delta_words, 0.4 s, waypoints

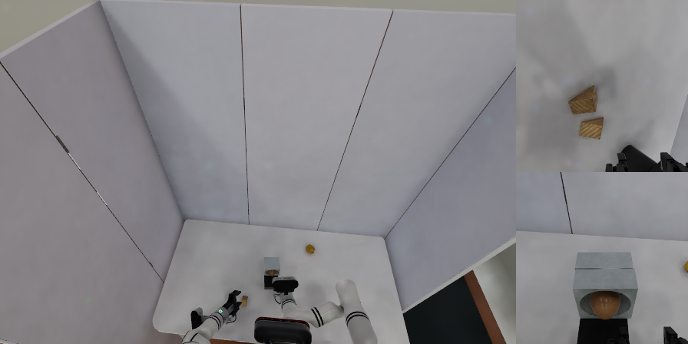R 116 1210 423, -3 70 71, 100 1 3, 42. L -81 1239 359, 38 68 63, -6 -66 75, 41. Camera 1353, 0 74 67, 100 -1 0

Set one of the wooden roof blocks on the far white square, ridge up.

R right 64 down 16 away 31 tipnear 1 ccw 1 open 20 L right 5 down 8 near 1 tipaway 3 cw 21 tipleft 18 open 1
